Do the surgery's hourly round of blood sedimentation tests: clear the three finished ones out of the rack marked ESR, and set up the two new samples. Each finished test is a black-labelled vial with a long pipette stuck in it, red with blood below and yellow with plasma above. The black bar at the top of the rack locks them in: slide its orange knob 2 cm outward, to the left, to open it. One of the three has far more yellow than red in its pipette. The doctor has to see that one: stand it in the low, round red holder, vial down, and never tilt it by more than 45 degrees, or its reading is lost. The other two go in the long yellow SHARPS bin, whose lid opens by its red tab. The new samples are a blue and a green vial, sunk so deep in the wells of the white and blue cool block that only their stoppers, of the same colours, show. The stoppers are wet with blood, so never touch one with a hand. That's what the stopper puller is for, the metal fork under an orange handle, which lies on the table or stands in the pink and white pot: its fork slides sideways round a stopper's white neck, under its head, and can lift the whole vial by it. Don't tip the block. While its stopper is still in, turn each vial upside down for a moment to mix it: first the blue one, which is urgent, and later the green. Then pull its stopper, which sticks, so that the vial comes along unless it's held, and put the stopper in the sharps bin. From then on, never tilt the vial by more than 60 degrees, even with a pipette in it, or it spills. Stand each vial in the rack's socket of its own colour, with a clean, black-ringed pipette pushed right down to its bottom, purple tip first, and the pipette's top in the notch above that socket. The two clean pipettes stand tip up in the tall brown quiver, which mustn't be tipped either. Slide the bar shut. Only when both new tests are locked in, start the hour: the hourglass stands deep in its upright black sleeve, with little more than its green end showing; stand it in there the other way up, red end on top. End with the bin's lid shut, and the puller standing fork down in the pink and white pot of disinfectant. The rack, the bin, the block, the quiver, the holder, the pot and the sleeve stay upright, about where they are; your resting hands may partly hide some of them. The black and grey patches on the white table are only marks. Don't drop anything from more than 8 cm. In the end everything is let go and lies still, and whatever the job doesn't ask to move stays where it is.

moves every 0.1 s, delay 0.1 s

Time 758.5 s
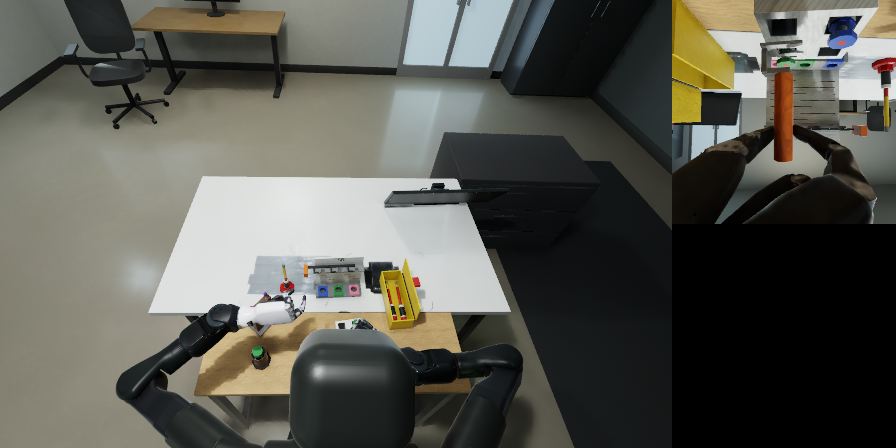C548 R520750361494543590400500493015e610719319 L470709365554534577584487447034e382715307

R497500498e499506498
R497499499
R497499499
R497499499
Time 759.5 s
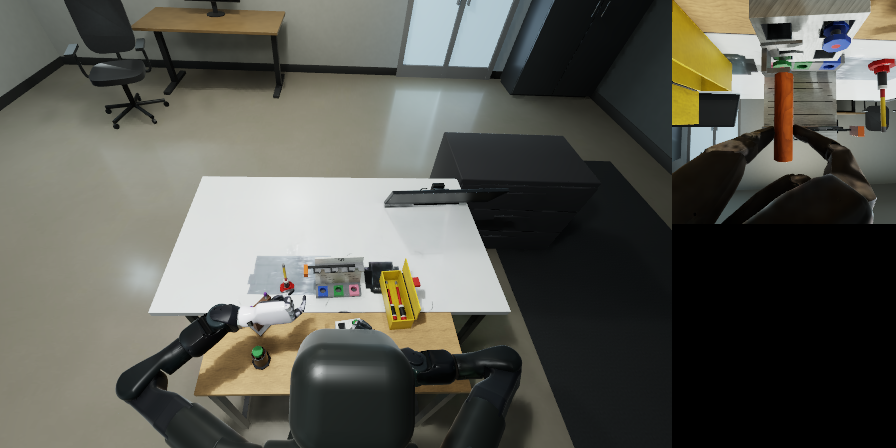C548 R519750361492542591400500492015e609721319 L470709365554534577584487447034e382715307

R487508497
R488507495
R487503495
R486501494e487514503
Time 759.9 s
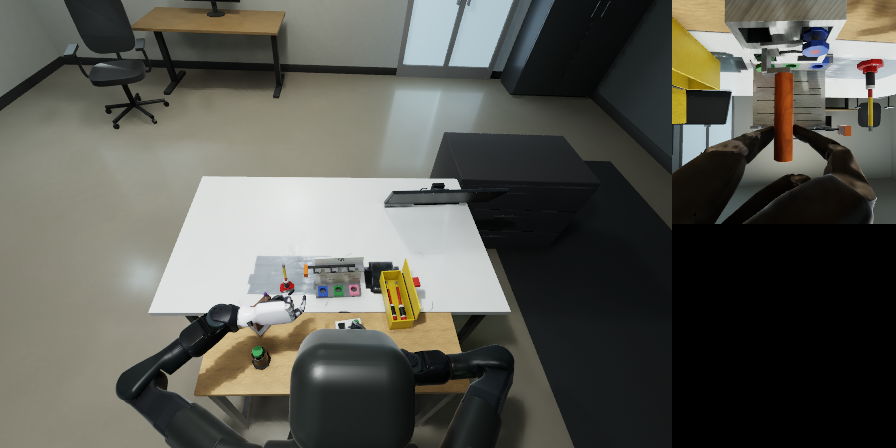C548 R514751360490541591401500489015e605725320 L470709365554534577584487447034e382715307

R484500493e485514504
R483499493500499500490
R489500495
R496500498
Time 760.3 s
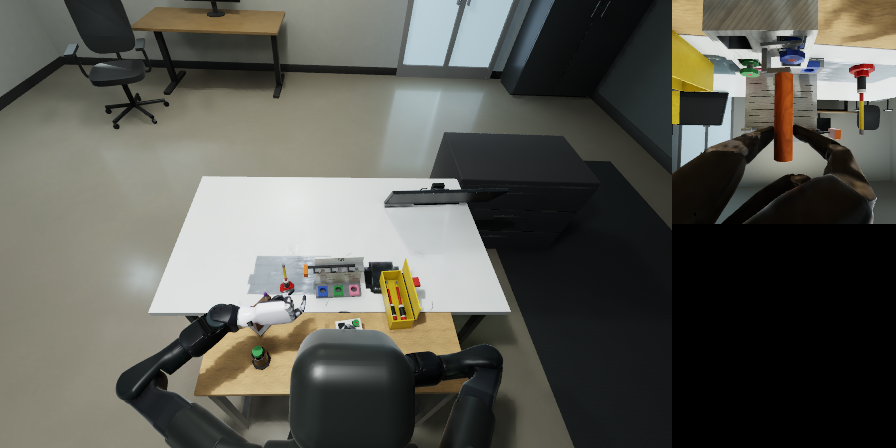C548 R509752358490541591401501489015e601728322 L470709365554534577584487447034e382715307

R501493501
R502486502
R502471502
R502459502
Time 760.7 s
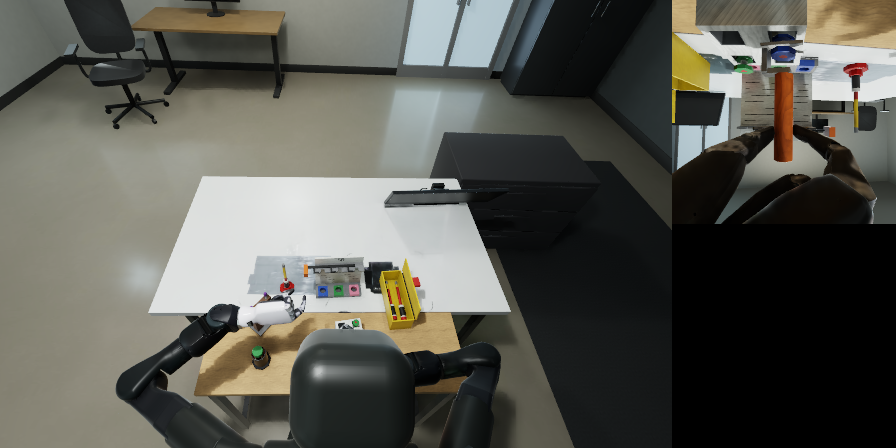C548 R508749357489543590401501488015e600724324 L470709365554534577584487447034e382715307

R501450503
R501448504503501501490
R502461505500500508490e508484501
R502475505497498515490
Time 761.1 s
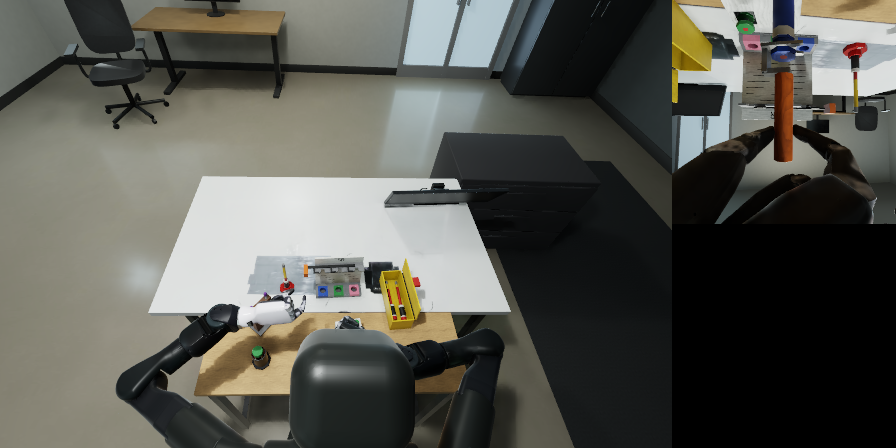C548 R507731357487542590401496487015e600717327 L470709365554534577584487447034e382715307

R506493504493498518490
R509503504491500517490
R509506504490500517490
R507506503490499517490e513534472
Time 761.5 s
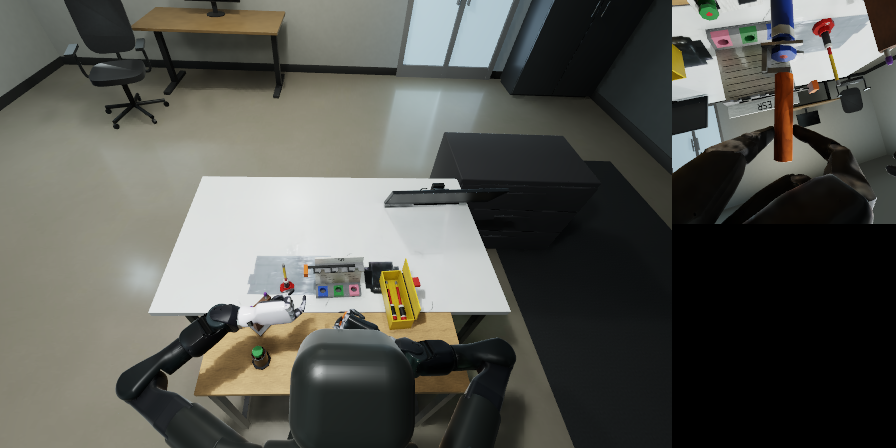C548 R506728357470544585406469482015e606722321 L470709365554534577584487447034e382715307

R507505503491499517490e509537471
R506507502490499518490
R504509500489498518490
R503507501489498518490
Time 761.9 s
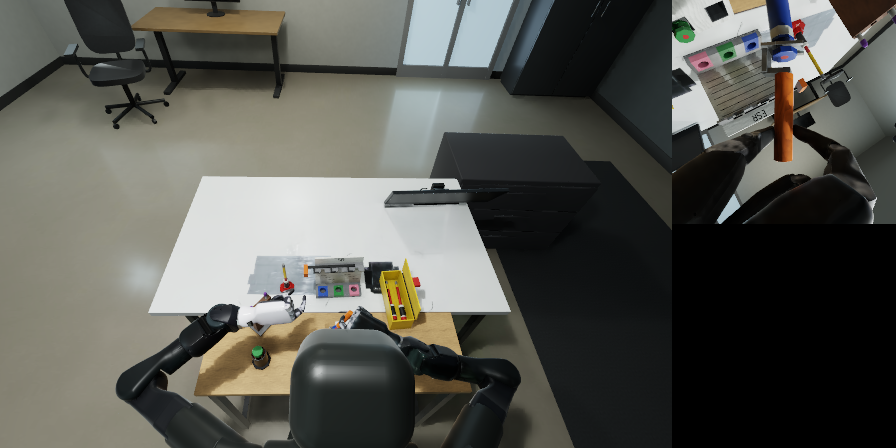C548 R508728357456542579418446483015e609732312 L470709365554534577584487447034e382715307

R503505502489499517490e495533475
R503504502489499517490e492535475
R502505500488498519490
R501506500489497518490
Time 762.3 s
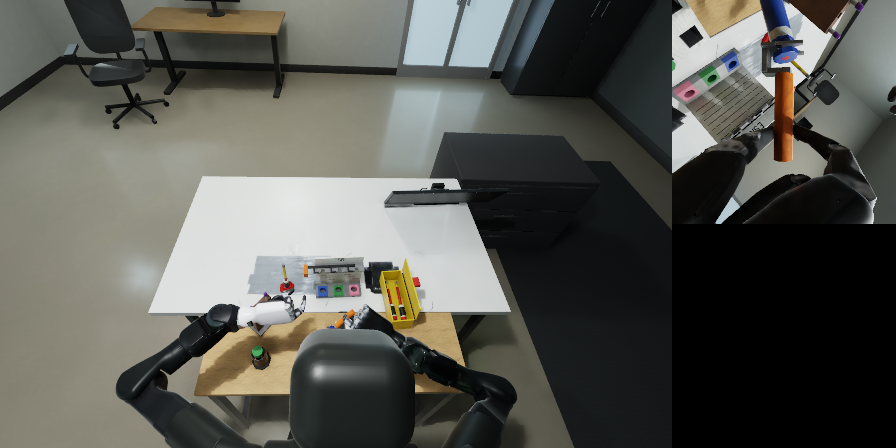C548 R508727358442539572435425488015e607742304 L470709365554534577584487447034e382715307

R501505501489497517490
R501504501489498517490e487525482
R500503500489498517490e485525482
R500503500488497518490
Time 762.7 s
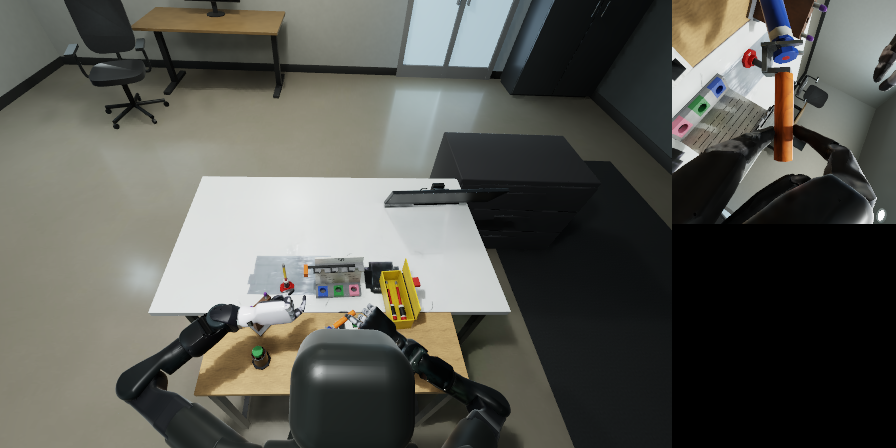C548 R508728358431532564455411496015e603750299 L470709365554534577584487447034e382715307

R500503500488497518490
R500502501489498517490
R499502500488497517490
R499502500488497517490
